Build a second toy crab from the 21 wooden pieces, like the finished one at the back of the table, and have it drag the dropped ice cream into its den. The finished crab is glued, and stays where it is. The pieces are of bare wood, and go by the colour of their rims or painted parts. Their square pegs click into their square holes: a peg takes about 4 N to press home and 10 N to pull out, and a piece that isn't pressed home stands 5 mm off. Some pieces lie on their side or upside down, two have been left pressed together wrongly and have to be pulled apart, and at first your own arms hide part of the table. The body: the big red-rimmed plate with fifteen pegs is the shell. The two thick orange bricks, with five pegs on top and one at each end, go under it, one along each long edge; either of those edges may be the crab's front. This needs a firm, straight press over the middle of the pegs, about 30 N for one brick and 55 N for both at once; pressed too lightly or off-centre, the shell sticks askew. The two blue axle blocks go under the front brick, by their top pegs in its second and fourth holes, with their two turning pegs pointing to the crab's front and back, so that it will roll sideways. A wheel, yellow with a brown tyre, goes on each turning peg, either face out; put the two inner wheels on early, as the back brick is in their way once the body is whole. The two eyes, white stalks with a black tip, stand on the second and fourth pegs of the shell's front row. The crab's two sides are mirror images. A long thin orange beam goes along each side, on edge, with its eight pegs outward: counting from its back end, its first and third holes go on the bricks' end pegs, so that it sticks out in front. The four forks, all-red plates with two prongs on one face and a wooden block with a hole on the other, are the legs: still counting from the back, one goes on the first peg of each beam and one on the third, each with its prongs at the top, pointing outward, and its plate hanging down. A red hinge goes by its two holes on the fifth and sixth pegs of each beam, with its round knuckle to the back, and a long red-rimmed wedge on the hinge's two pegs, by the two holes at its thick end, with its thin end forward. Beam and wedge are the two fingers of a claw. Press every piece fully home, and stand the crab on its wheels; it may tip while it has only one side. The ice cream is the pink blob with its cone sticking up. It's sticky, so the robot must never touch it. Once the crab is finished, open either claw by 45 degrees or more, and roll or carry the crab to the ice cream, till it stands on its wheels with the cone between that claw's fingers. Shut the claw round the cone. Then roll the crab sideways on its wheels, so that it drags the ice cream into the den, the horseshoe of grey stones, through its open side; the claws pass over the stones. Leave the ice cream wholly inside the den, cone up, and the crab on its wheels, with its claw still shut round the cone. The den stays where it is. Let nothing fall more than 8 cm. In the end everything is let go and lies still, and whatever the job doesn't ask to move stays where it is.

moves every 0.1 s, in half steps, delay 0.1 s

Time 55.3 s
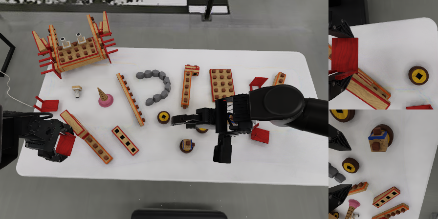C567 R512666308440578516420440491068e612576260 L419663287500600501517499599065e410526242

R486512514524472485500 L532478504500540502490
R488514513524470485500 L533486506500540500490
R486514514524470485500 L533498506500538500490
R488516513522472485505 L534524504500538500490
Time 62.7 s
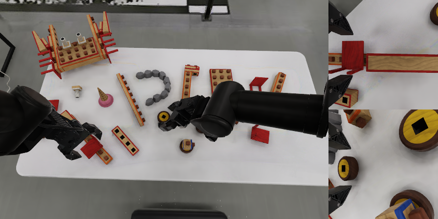C567 R500683321457587526449500414073e583576269 L433675289503600498569500573080e431530261

R494506499500500500460
R496502500500500500460
R498500500500500500460
R498498502500500500460
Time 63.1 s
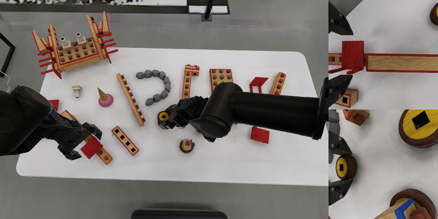C567 R500684321457587526449500414051e582578269 L433675289503600498569500573080e431530261

R498498502500500500460
R498500502500500500460
R500500500
hold
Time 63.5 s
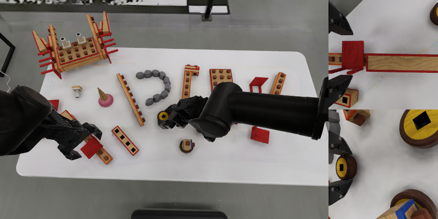C567 R499684321457587526449500414051e583578269 L433675289503600498569500573080e431530261

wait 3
R507476491500496500490
R514454482500490500490
R534438458500478500490
R549434434500466500490
R562438423500460498490
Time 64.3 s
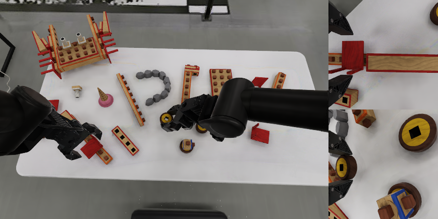C567 R504675314454587520459499409051e591571269 L433675289503600498569500573080e431530261

R560438421500460498490
R548458436502468498490e565464480
R536478456502478498490e547484482
R523490463500484500490
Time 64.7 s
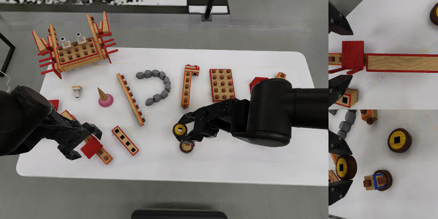C567 R514665301452587508483500401051e605561266 L433675289503600498569500573080e431530261

R518490472500488500490
R519494478500490500490
R514496486500492500490
R509504489500494500490
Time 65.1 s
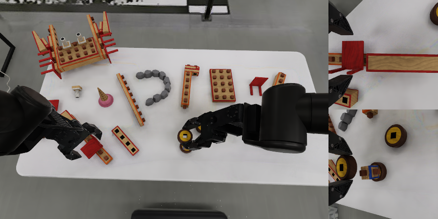C567 R518664295451587504491500400051e610559264 L433675289503600498569500573080e431530261

R507508489
R509512489500496500490
R509512489500494500490
R507512489
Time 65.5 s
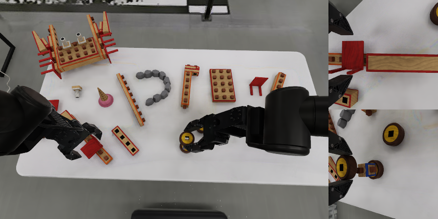C567 R519665293450587503495500400051e612559263 L433675289503600498569500573080e431530261

R505510491500496500490
R503506494
R502504496
hold
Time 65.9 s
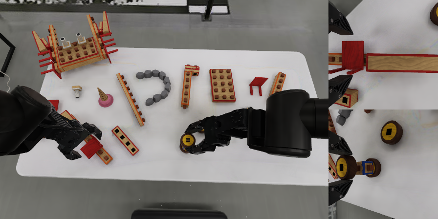C567 R520666292450587502497500400051e612560263 L433675289503600498569500573080e431530261

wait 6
R504504499
R507508495500498500490
R507506495
R502504496
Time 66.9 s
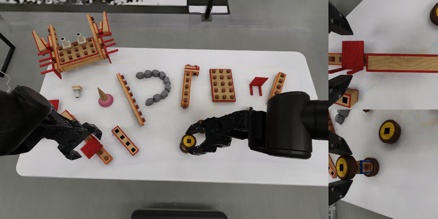C567 R521667291450587501498500400051e613560263 L433675289503600498569500573080e431530261

R500504498
R500506498
R500508500
R500508502
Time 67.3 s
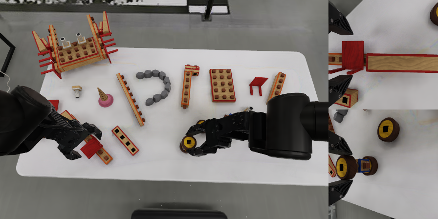C567 R521668291450587501498500400051e613561262 L433675289503600498569500573080e431530261

R502510500
R502512500
R502514498
R504516497
